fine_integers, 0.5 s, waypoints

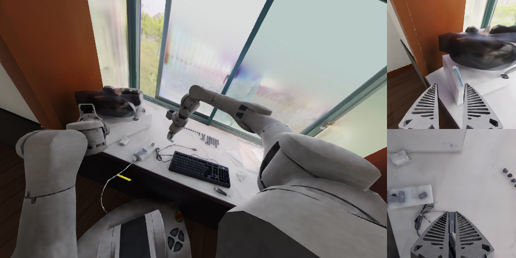R 564 -247 93, 20 8 -98, 50 -86 3, 13. L 602 147 191, 81 16 -57, 20 -98 0, 69. Base. Head -29 44. Camera 51 -3 653, 63 -51 -59, -40 -86 31
56450,-24667,9319,-29882,-8146,-3436,1342,60188,14713,19104,-26898,-2705,-14094,6866,0,0,0,-5131,7663

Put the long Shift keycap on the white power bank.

55674,-12161,8319,-29794,-8888,-3100,823,60143,14793,19181,-26889,-2706,-14096,6920,0,0,11,-5129,7635
